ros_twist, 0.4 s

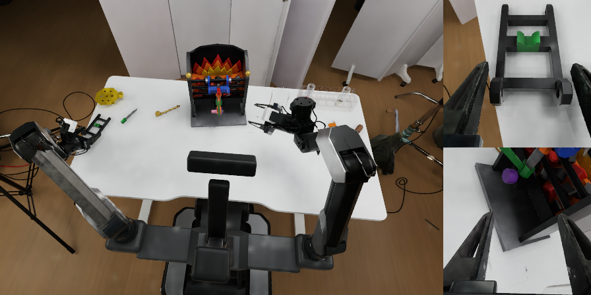R 401 -94 181, 46 84 -28, 80 -26 54, 58. L 372 569 19, 87 -26 -41, -28 -96 1, 74. Camera -163 -15 902, 50 3 -87, 8 -100 1

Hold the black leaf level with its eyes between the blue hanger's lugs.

right_twist: {linear: {x: 0.000, y: 0.000, z: 0.000}, angular: {x: 0.00, y: 0.00, z: 0.00}}
right_gripper: {position: 0.058}
left_twist: {linear: {x: 0.027, y: -0.006, z: -0.010}, angular: {x: 0.01, y: 0.00, z: 0.00}}
left_gripper: {position: 0.075}
